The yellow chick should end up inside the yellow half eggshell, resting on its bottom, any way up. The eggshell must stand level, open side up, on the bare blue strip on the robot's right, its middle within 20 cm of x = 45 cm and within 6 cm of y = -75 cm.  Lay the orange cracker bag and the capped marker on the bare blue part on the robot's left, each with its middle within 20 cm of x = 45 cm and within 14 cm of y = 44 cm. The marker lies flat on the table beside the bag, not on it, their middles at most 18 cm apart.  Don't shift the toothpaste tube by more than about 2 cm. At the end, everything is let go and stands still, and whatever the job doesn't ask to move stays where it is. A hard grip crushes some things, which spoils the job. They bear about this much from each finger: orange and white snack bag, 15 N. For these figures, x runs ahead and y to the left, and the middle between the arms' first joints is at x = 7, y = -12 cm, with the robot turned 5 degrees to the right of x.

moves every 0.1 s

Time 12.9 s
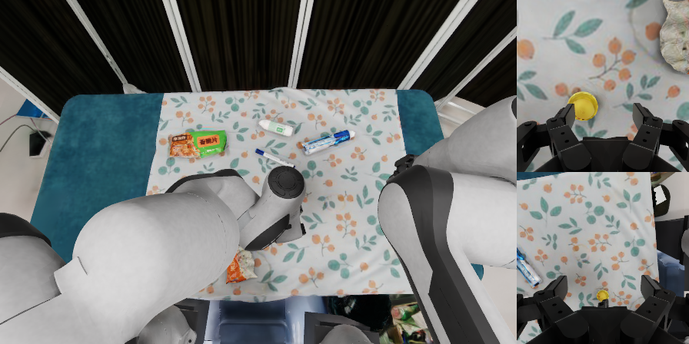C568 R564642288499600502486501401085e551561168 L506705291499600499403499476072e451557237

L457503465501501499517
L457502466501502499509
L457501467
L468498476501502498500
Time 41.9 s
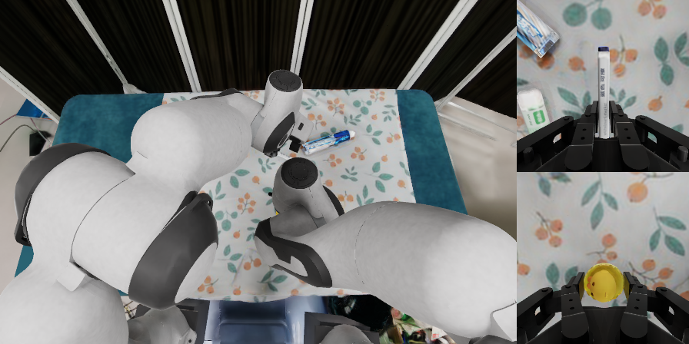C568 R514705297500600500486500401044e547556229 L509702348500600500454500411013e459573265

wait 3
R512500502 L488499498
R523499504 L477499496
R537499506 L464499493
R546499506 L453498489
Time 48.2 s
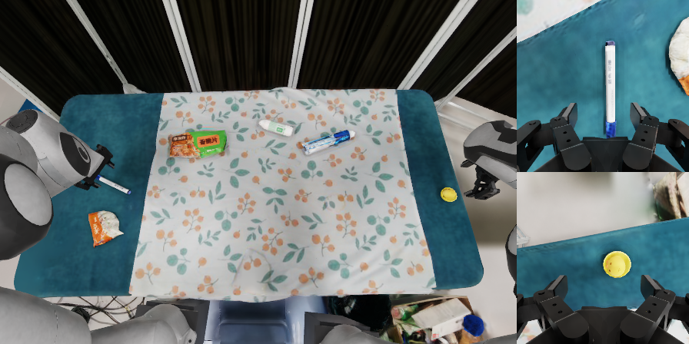C568 R651698322501600502486502401085e586570246 L372708328500600502456502410066e416564258

R494498486 L505483489497498500523
R495497487 L506484489497498500514
R496496489 L506485489498498500506
R497494492 L506487489
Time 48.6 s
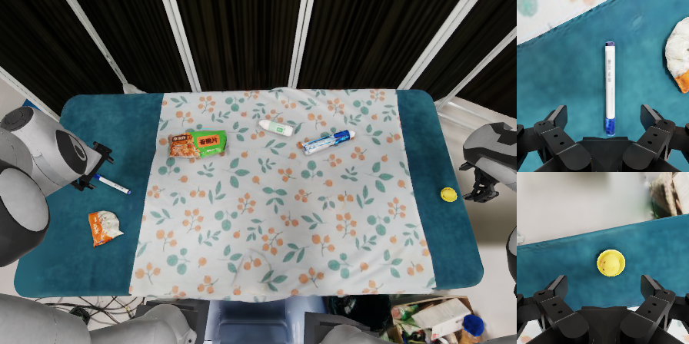C568 R650699320499600500486500401085e586570246 L372706328500600502457502410085e416563256

R498494495 L506490489
R499495497 L506492488497499500500
R500498499 L506493488497499500500
L505493491
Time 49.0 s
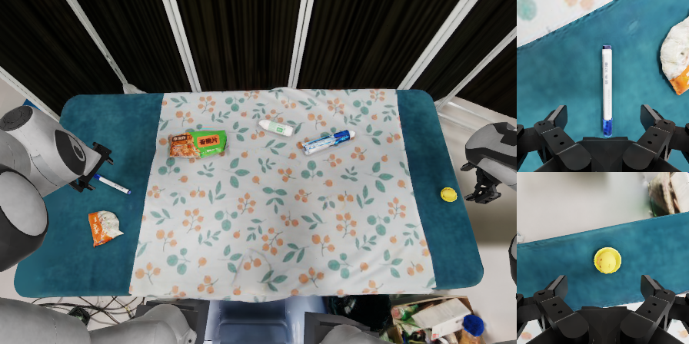C568 R649697319499600500486500401085e585568244 L372705327500600500457501410085e417562255

R501502500 L504494494
R501502501 L502496497
R502502501 L500498499
R502502501
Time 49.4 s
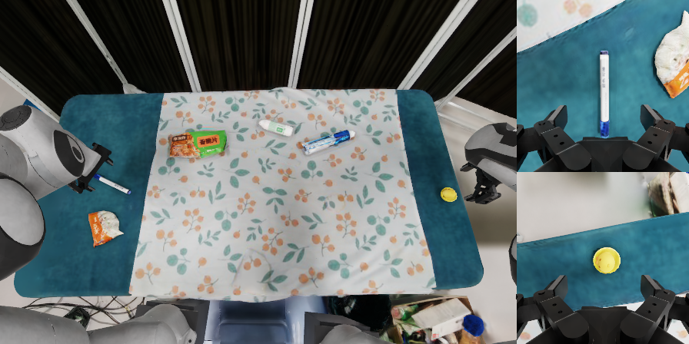C568 R649697318499600500486500401085e585568244 L373703325501600500458500409085e418561253

R502502502 L499502501
R502502502 L499502501
R501502502 L499502501
R501502502 L499502501
R501502502 L499502502
R501502502 L499502502
R501501502 L499502501
R502501502 L499502502
R502500502 L499502502
R502500502 L499502502
R502500502 L499502502
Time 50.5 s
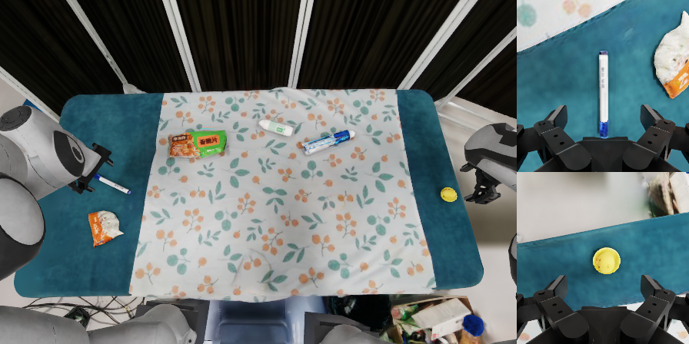C568 R649697318499600500486500401085e585569245 L373703325501600500458500409085e418561253

R501500502 L499501502
L499500503
L499500503
L499500502
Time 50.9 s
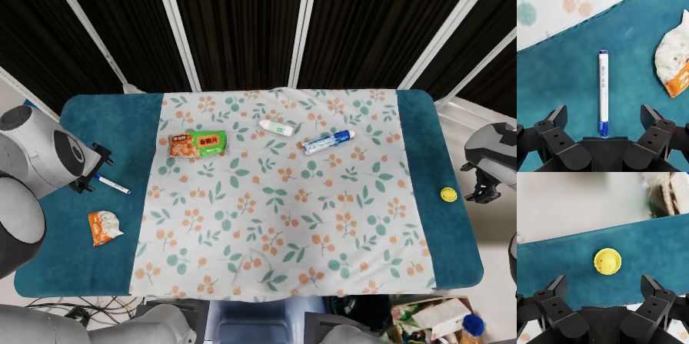C568 R649697319500600500486500401085e585569245 L373703325500600500458500409085e417562253

hold
hold
hold
hold
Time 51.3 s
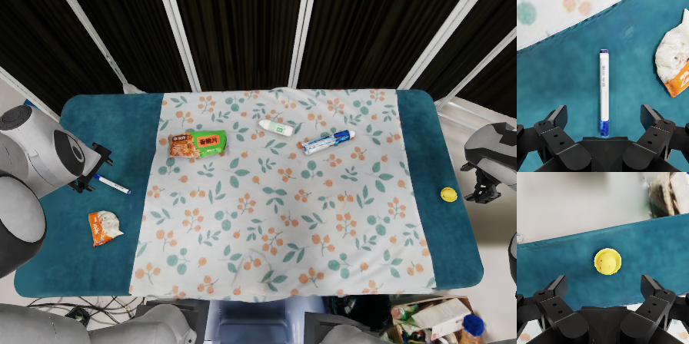C568 R649697319500600500486500401085e585569245 L373704326500600500458500409085e417562254

hold
hold
hold
hold
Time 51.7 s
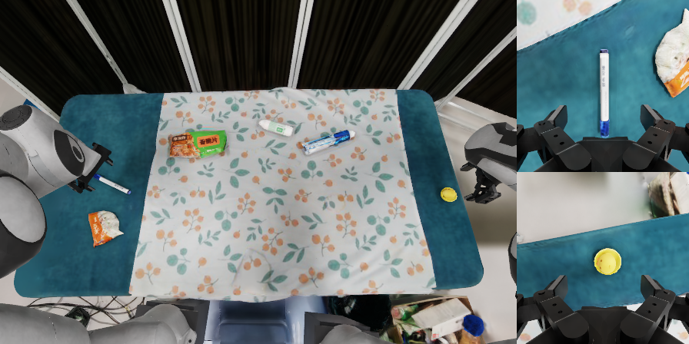C568 R649697319500600500486500401085e585569245 L373704326500600500458500409085e417562254

hold
hold
hold
hold
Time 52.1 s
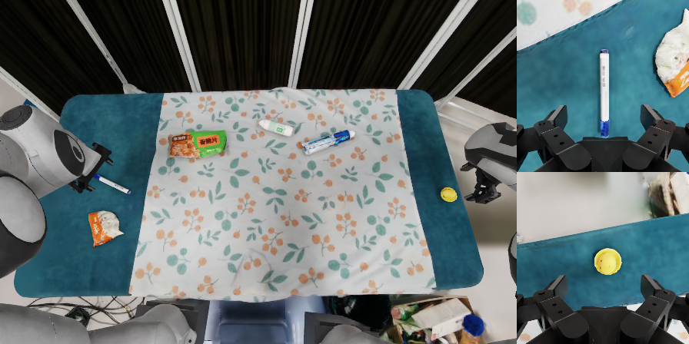C568 R649697319500600500486500401085e585569245 L373704326500600500458500409085e417562254

done
